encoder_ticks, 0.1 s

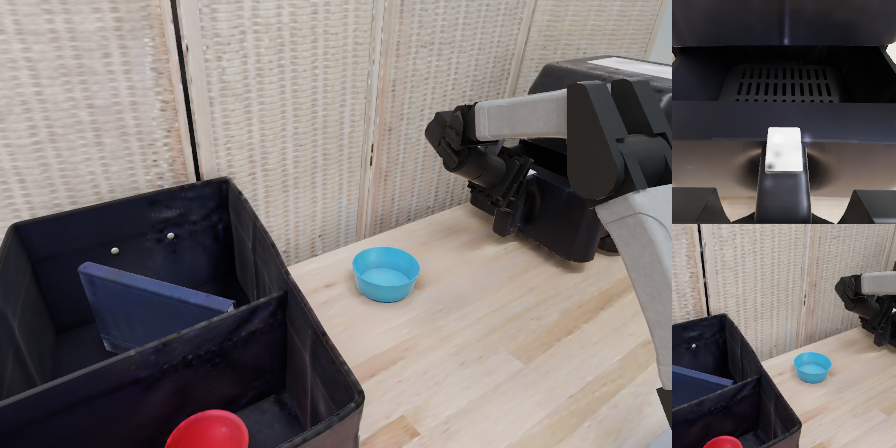R joints -13 135 115 -54 61 72, 457 -237 92, -7 -88 -46, -100 8 0, 29. Camera -9 461 491, 72 -48 -50, -54 -84 2
1900,3584,3359,1431,2741,2868,29

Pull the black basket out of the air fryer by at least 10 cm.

1955,3570,3340,1357,2716,2953,0
